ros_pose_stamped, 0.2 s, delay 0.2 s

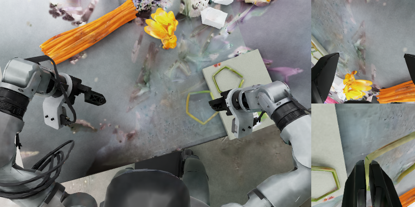R 259 -153 66, -1 39 -92, -33 87 37, 3. L 260 174 144, -4 -43 -90, 30 85 -42, 81. Camera 151 1 871, 13 1 -99, 4 -100 -1
right_pose: {position: {x: 0.2593, y: -0.1525, z: 0.0660}, orientation: {x: -0.167, y: 0.966, z: 0.195, w: 0.028}}
right_gripper: {position: 0.0031}
left_pose: {position: {x: 0.2602, y: 0.1740, z: 0.1441}, orientation: {x: 0.153, y: 0.963, z: -0.223, w: 0.013}}
left_gripper: {position: 0.0807}

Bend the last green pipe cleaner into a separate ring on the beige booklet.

right_pose: {position: {x: 0.2542, y: -0.2183, z: 0.0590}, orientation: {x: -0.077, y: 0.977, z: 0.194, w: 0.043}}
right_gripper: {position: 0.0000}
left_pose: {position: {x: 0.2575, y: 0.1756, z: 0.1443}, orientation: {x: 0.131, y: 0.965, z: -0.227, w: 0.015}}
left_gripper: {position: 0.0817}
